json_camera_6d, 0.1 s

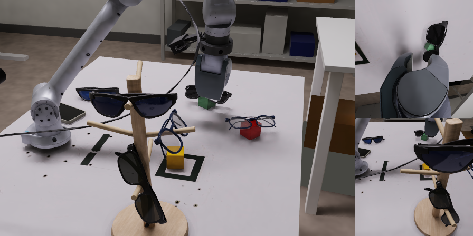R 99 -80 1208, -4 82 57, 35 -52 78, 50. Camera 594, 0 -88 -48
{"arm": {"position": [0.099, -0.080, 1.208], "rotation": [-0.937, -0.225, 0.268, 0.348, -0.522, 0.779], "gripper": 0.050}}

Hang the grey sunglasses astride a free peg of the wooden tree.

{"arm": {"position": [0.097, -0.082, 1.222], "rotation": [-0.947, -0.217, 0.235, 0.316, -0.525, 0.790], "gripper": 0.051}}
